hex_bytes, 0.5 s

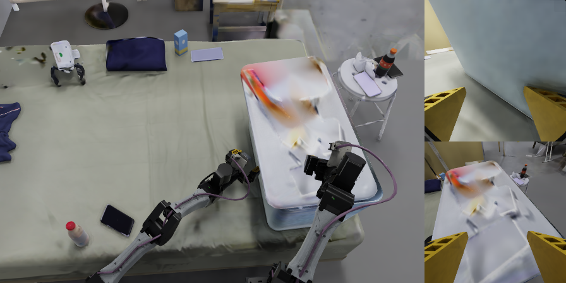R 401 938 558, 16 55 82, 98 1 -20, 93. L 203 1266 753, 70 10 71, 71 1 -70, 94. Camera 1354, 3 83 55, 100 -4 0

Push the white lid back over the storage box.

83B5988FD7FA7F98010007877205F183D801800000
